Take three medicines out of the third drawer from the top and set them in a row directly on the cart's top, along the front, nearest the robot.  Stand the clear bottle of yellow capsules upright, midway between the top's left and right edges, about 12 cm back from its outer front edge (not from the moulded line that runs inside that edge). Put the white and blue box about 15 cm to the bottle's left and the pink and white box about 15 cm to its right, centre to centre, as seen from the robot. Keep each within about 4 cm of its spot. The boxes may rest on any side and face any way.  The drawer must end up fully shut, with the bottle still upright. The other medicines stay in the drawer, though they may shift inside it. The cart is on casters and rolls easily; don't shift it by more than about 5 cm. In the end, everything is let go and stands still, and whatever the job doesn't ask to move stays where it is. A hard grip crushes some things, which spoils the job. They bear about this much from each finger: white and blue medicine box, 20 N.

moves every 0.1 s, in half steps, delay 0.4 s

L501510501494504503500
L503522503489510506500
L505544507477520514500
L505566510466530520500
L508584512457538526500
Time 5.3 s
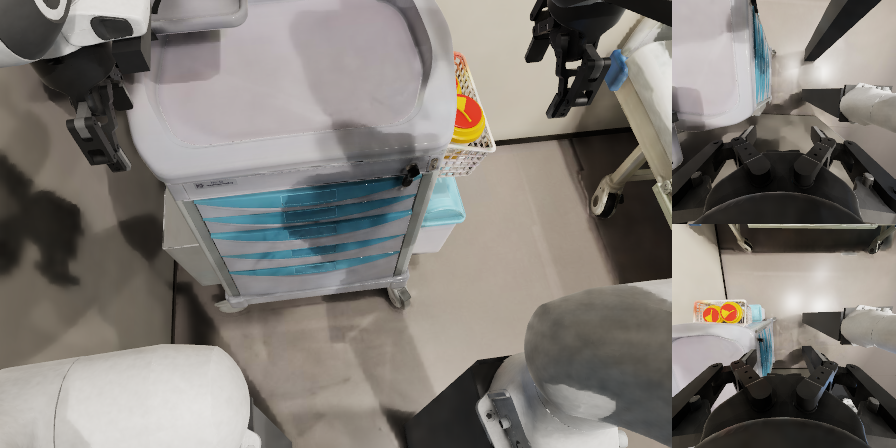C562 R563618359500600500510500401085e577535241 L435620340501600500517500401085e455534224

L512594516452544529500
L515596519452546532500
L516596520452548532500
L515594519453548533500
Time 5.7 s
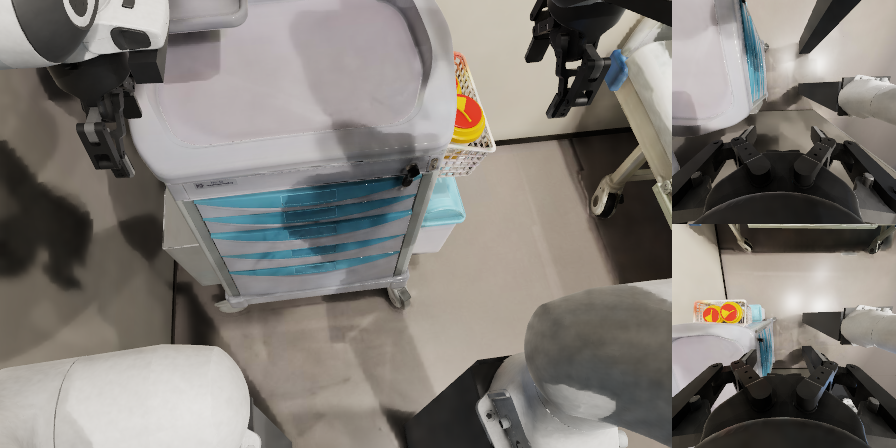C562 R563618359500600500510500401085e577535241 L436624339494600493509493401085e455533229

L516592518456548533500
L518588516458548534500
L519588515462548536500
L523586513463548537500
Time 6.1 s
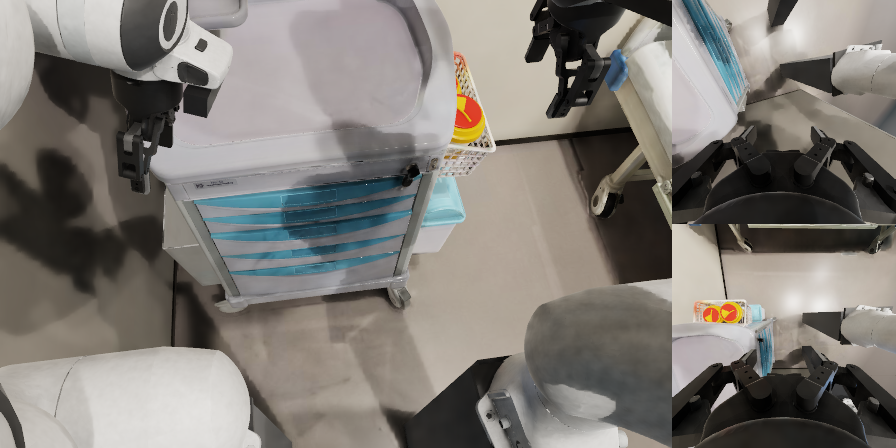C562 R563618359500600500510500401085e577535241 L439638341475594476489472405085e454527247

L523586513466548537500
L525588512466550537500
L526588513469550537500
L526590513470552535500
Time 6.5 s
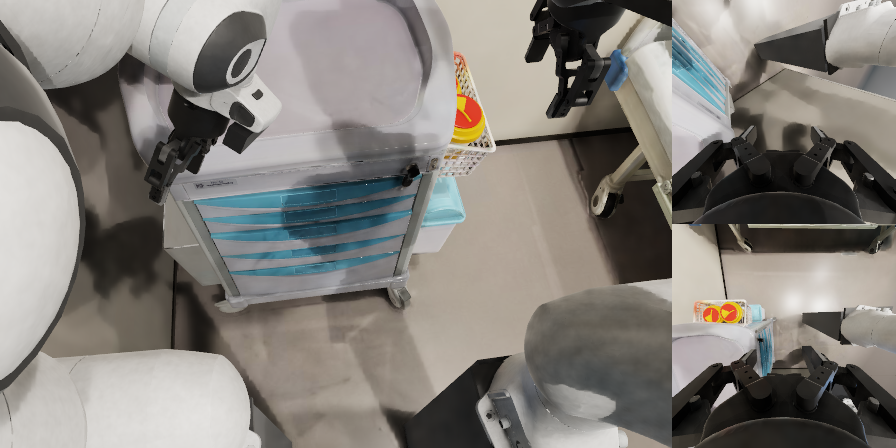C562 R563618359500600500510500401085e577535241 L441651342453582469471452417085e454527267

L528590514473552535500
L529592513475554534500
L529594513476554535500
L532596513477556534500
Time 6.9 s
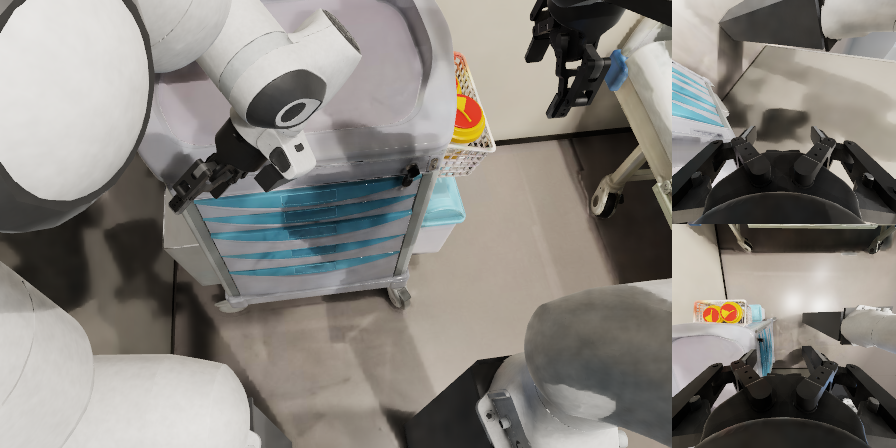C562 R563618359500600500510500401085e577535241 L445663342432568473461435435085e456531285

L533598514477556534500
L535600513479558532495
L535602513482558532495
L533606514483560530493
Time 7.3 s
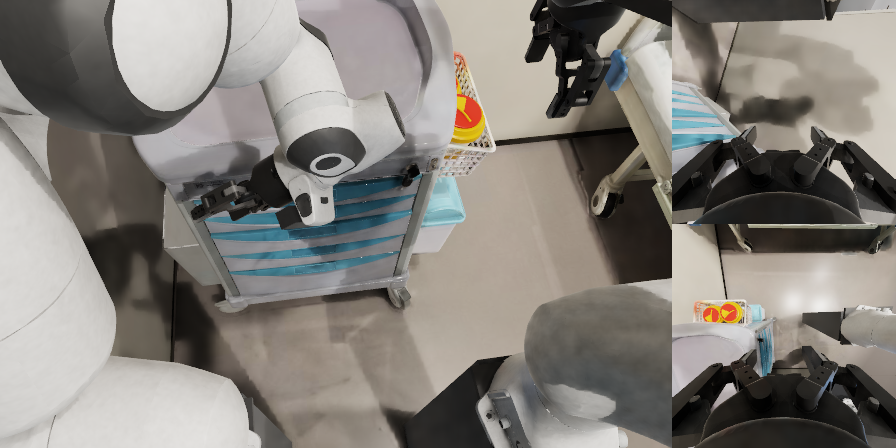C562 R563618359500600500510500401085e577535241 L449675343417554487456421457085e461540302

L533610514484560529500
L533616517486560528495
L533620517487562526500
L536624520488562525495
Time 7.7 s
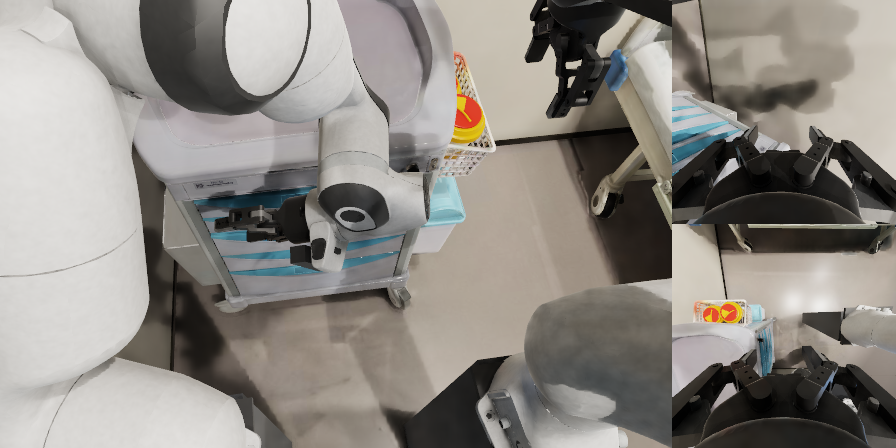C562 R563618359500600500510500401085e577535241 L455690344409540512458411483080e472554316

L538630518487564523500
L539636522490564520494
L539642525490566520500
L540646531492566517494
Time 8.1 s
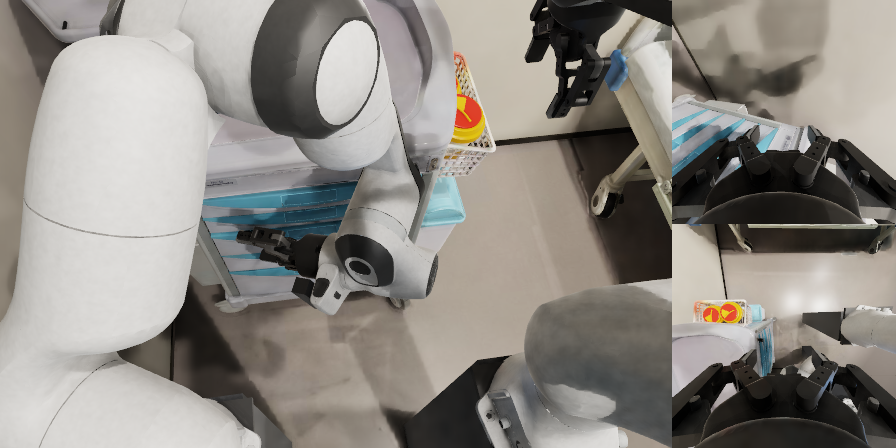C562 R563618359500600500510500401085e577535241 L460704345412534534465406501075e482568322

L541650535494566516500
L540646542499564513500
L539642549502560510500
L535628554505554507500
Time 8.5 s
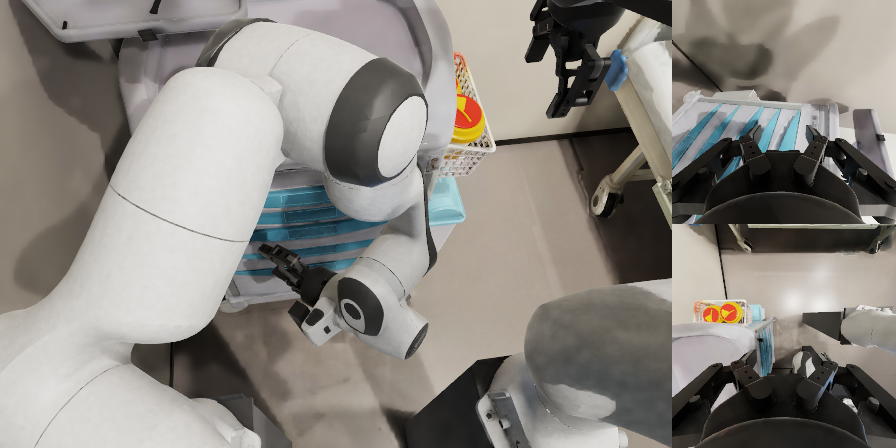C562 R563618359500600500510500401085e577535241 L466723347425531558475405519070e493586324

L532616557507548504500
L528600558508544500500
L527588557510540498500
L524574557511536497500
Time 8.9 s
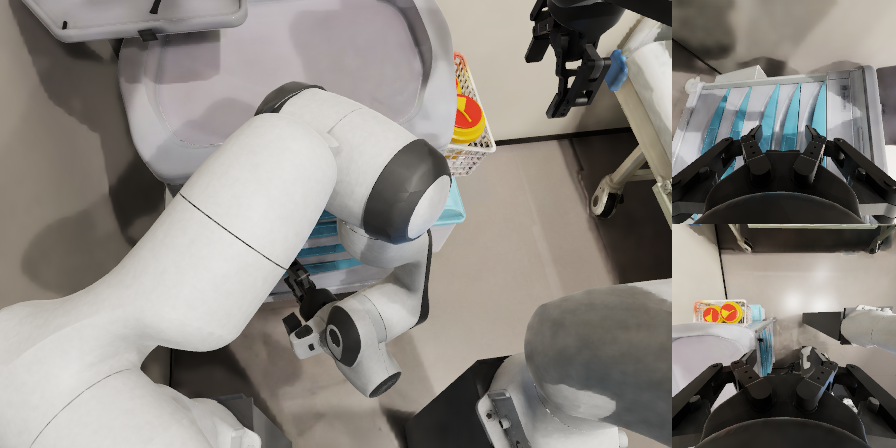C562 R563618359500600500510500401085e577535241 L471743352445530578487405528067e502605321

L522566553511532497500
L521558551511530497500
L521552549511528497500
L518544543511526497500
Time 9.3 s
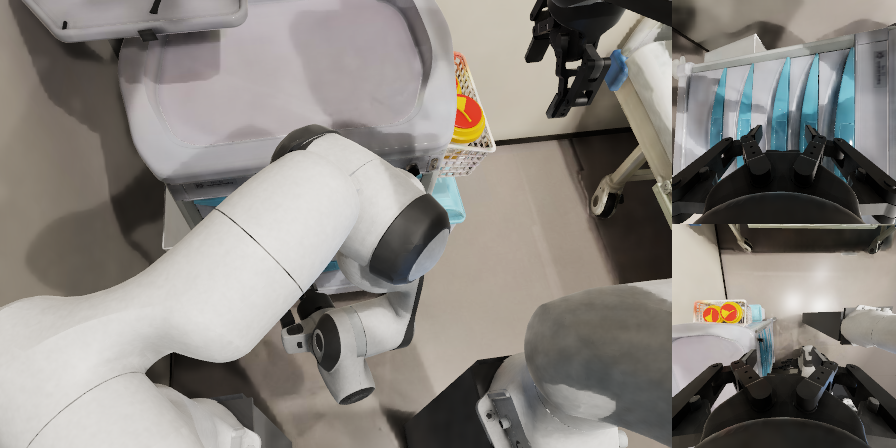C562 R563618359500600500510500401085e577535241 L475757359462528588494404528067e504620318

L515540540513526495500
L514532535510522495500
L513528531510520495500
L509520519508516497500
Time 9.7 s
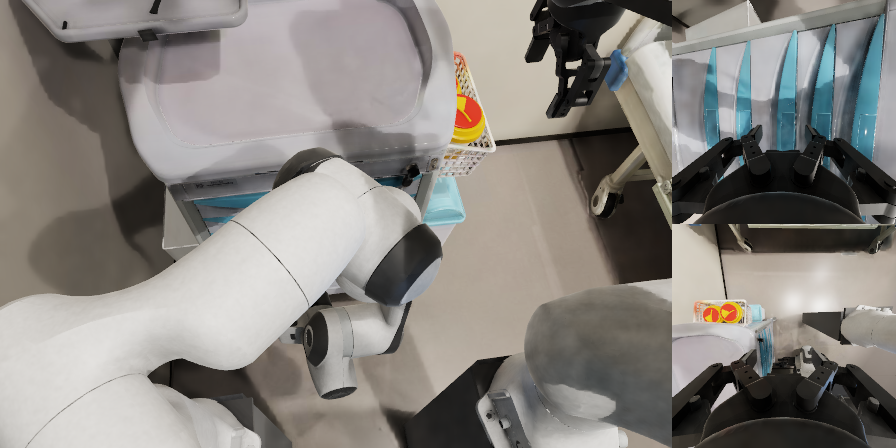C562 R563618359500600500510500401085e577535241 L477764367474524593497403525067e504629316

L509514511506512497500
L509510505506510497500
L509506502506508497500
L509506502506508497500
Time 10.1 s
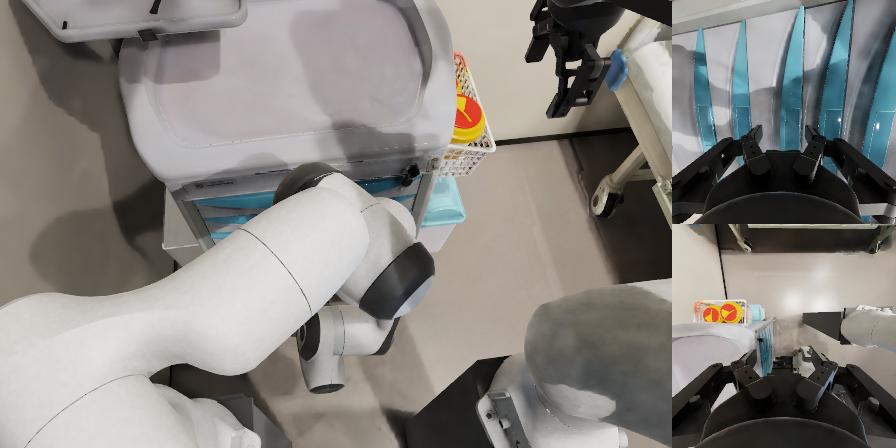C562 R563618359500600500510500401085e577535241 L478767372481522596498402522067e503634314

L507506501504508498500
L506506500504508498500
L506506500504508498500
L504506501504508498500
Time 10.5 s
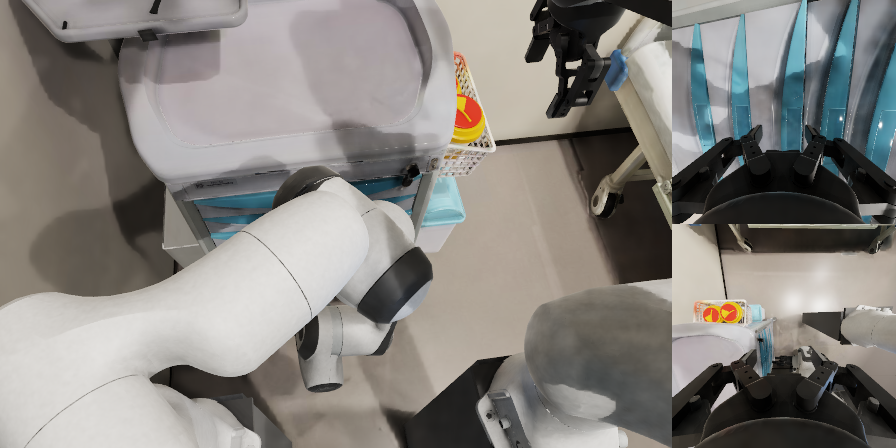C562 R563618359500600500510500401085e577535241 L478768373483521596498402521067e503636314

L504506501504508498500
L504506501504508498500
L504506501504508498500
L504506501504508498500
L503506500503506497500
L501506499
L501504499
hold
L503498503
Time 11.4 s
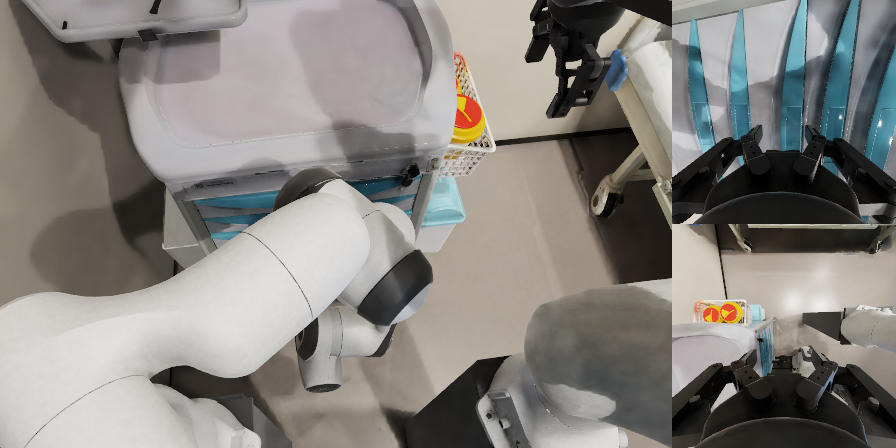C562 R563618359500600500510500401085e577535241 L479768373485520597498402520067e503636313

L502498504
hold
hold
hold
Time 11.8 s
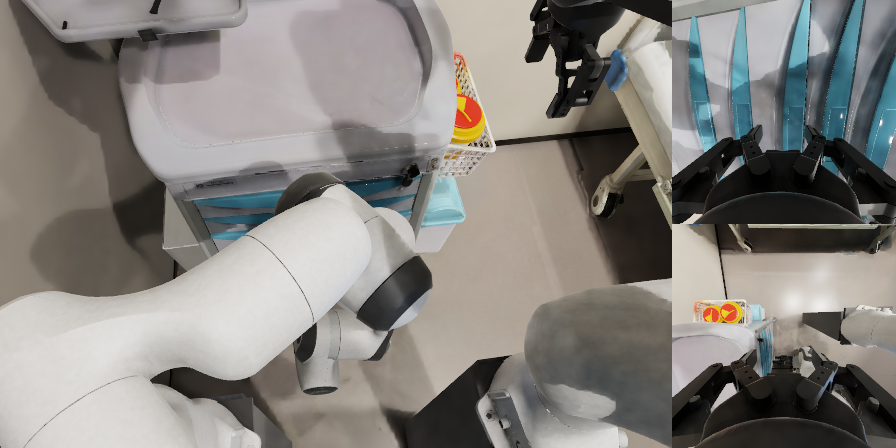C562 R563618359500600500510500401085e577535241 L479769372486520597497402519067e503637313

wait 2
L501496511
L501492525
L502488540
L504488549
L501492550
L498496550
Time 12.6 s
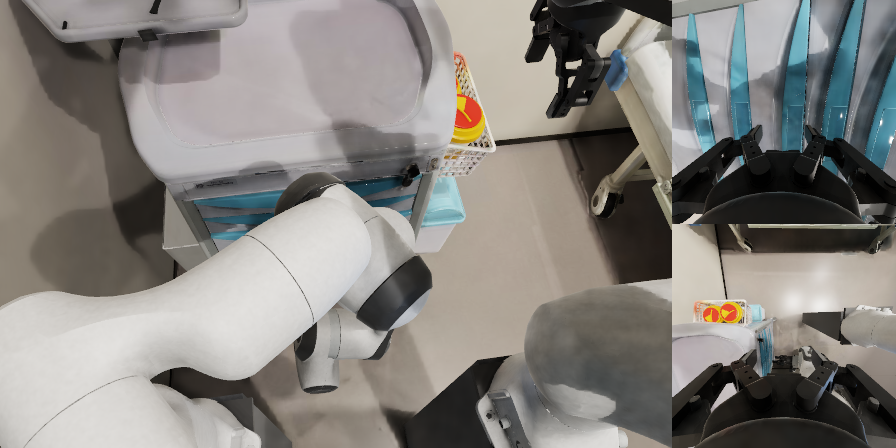C562 R563618359500600500510500401085e577535241 L479769373487519597497402519067e503637313

L495498541494496500500e473484532
L492500536493496502500e472486534
L488500522494494503500
L488500513494492503500
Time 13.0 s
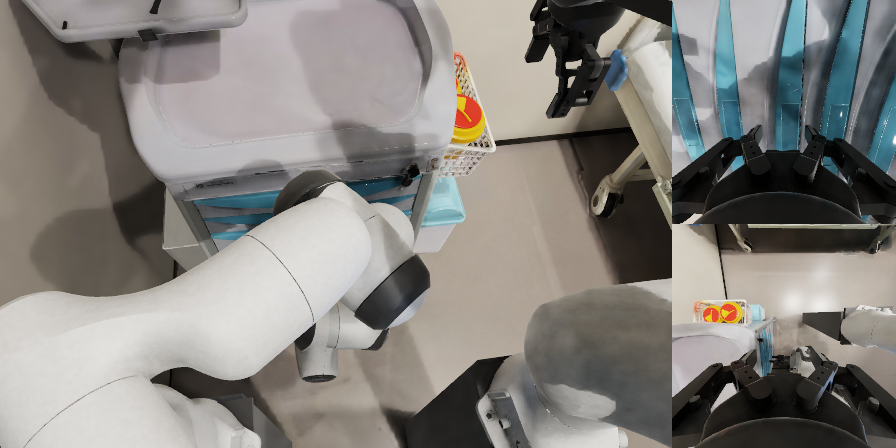C562 R563618359500600500510500401085e577535241 L480767380488517598497401517067e502637313

L495500506494494503500
L501500501493496505500
L503500500493496505500
L500500500493494505500
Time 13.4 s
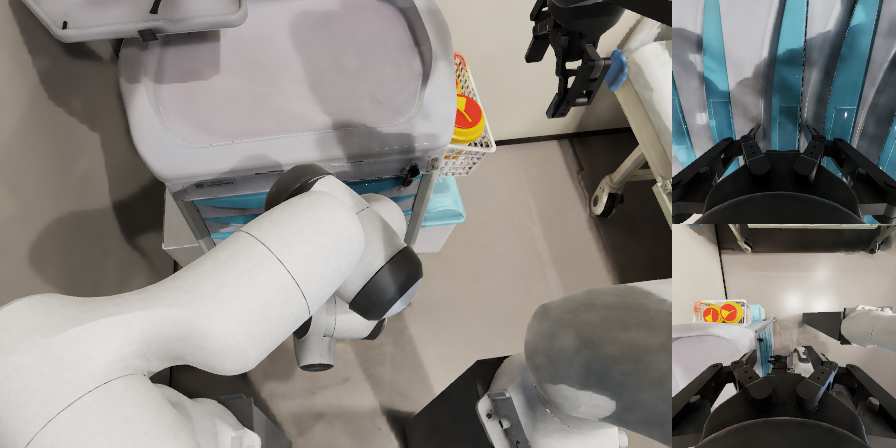C562 R563618359500600500510500401085e577535241 L479767385489517598496401517067e500637316

L500500500493494505500
L500500500493494505500
L499500501494494503460
L499500501494494503460
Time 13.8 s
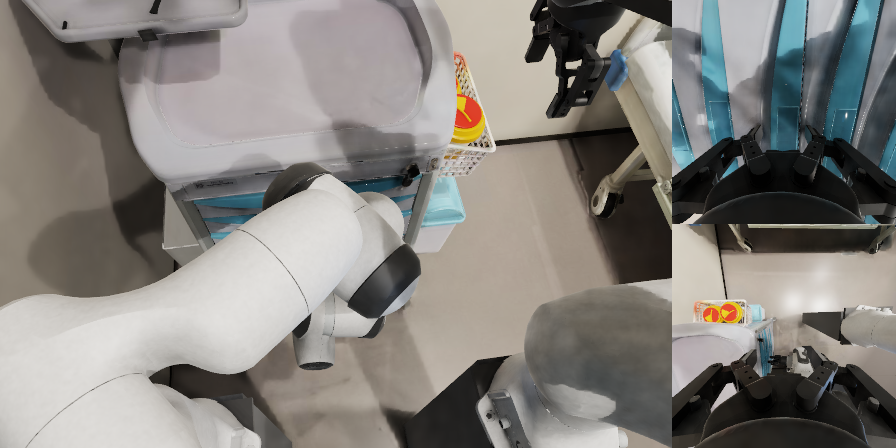C562 R563618359500600500510500401085e577535241 L479767385489517598496401517067e500637316

L499498501494494503460
L496500502494494503460
L496502502493494502460e495488512
L496502502493494502460
L496502502494494503460
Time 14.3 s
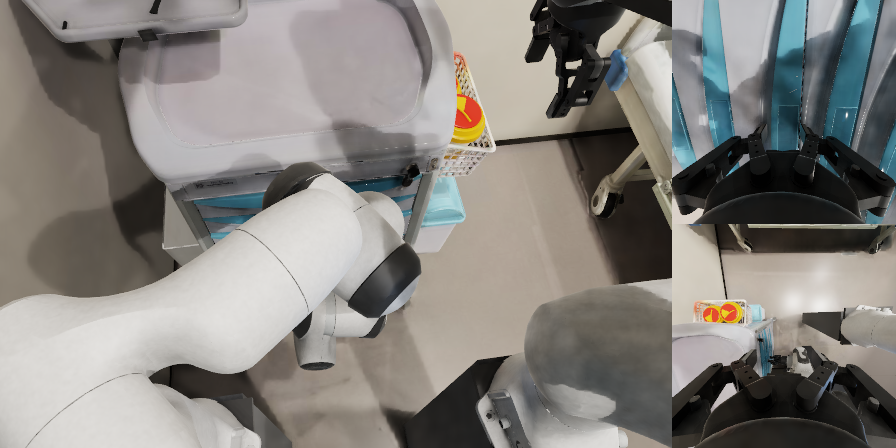C562 R563618359500600500510500401085e577535241 L480766385489517598497401517040e500637316

L496502502494494503490
L496502502494494503490
L496502502494494503490
L496502502494494503490
